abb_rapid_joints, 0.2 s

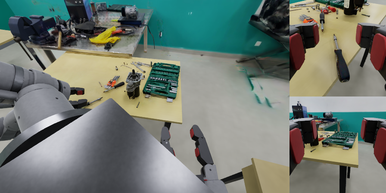R joints 102 -71 -11 108 -86 -51 -85, 380 113 205, 66 75 3, 75 -66 -1, 106. L joints -37 -57 -2 -47 -118 113 106, 211 696 84, 89 -30 -34, -33 -94 -5, 90. Torso joints 462. Base. Head 46 48. Camera 118 44 677, 47 48 -75, 71 -70 0
T_ROB_R: MoveAbsJ [102.2,-71.5,-10.8,107.7,-86.1,-51.1,-85.0], vmax, fine, tool0;
T_ROB_R: g_MoveTo 105.9;
T_ROB_L: MoveAbsJ [-37.2,-57.4,-1.5,-46.9,-117.8,113.2,105.7], vmax, fine, tool0;
T_ROB_L: g_MoveTo 89.5;
Set_torso [462.3];
Set_base [0.0,0.0,0.0];
Set_head [45.7,48.3];

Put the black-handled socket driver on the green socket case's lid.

T_ROB_R: g_MoveTo 105.4;
T_ROB_L: MoveAbsJ [-37.5,-57.5,-1.2,-46.8,-117.5,113.1,106.1], vmax, fine, tool0;
T_ROB_L: g_MoveTo 83.7;
Set_base [0.0,0.1,0.0];
